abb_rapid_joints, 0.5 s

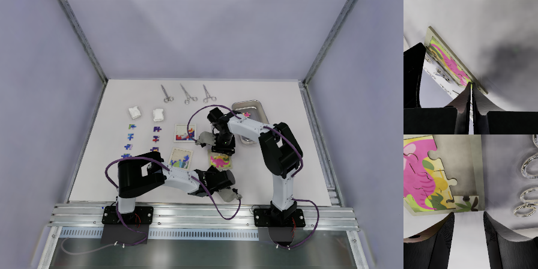R joints 36 113 79 -53 -3 -53, 294 -115 21, 0 7 -100, 100 -1 0, 38. L joints -76 110 54 -2 -29 67, 205 -49 14, 58 -33 -74, -50 57 -65, 0. Camera -176 0 942, 52 1 -86, 2 -100 0
T_ROB_R: MoveAbsJ [35.6,113.1,78.9,-53.2,-3.1,-53.2], vmax, fine, tool0;
T_ROB_R: g_MoveTo 37.5;
T_ROB_L: MoveAbsJ [-76.3,109.6,53.7,-1.8,-29.4,67.1], vmax, fine, tool0;
T_ROB_L: g_MoveTo 0.0;

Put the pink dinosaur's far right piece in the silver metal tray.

T_ROB_R: MoveAbsJ [35.7,114.5,79.1,-53.4,-2.9,-53.1], vmax, fine, tool0;
T_ROB_R: g_MoveTo 35.3;
T_ROB_L: MoveAbsJ [-76.3,109.8,53.4,-2.4,-28.5,67.2], vmax, fine, tool0;
